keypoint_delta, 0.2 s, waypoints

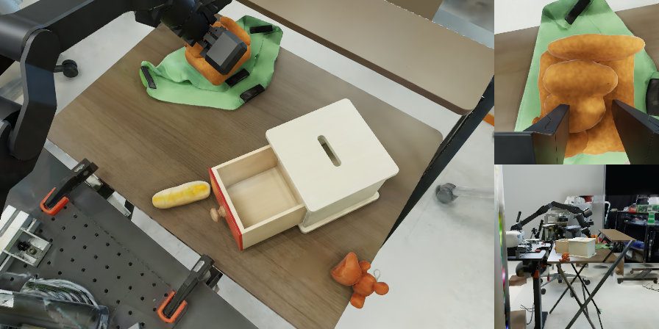R -66 524 511, 30 88 38, 70 7 -71, 32. Camera 610, 0 90 45, 100 0 0

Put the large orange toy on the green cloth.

R507515506499499501497497515
